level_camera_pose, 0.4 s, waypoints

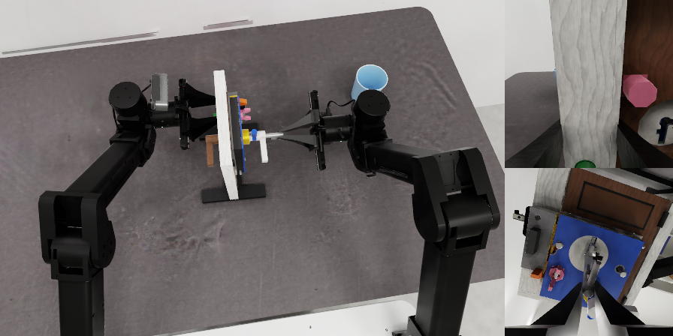R 60 628 315, -99 1 -10, 10 30 -95, 9. L -81 621 371, 100 -1 10, 10 1 -100, 43. Camera 747, -1 94 35, 100 1 0
R515657329401501490510530405009 L480655343600499510510501400043

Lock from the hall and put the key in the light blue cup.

R518656329401500490510529405000 L480656343600499510510500400000
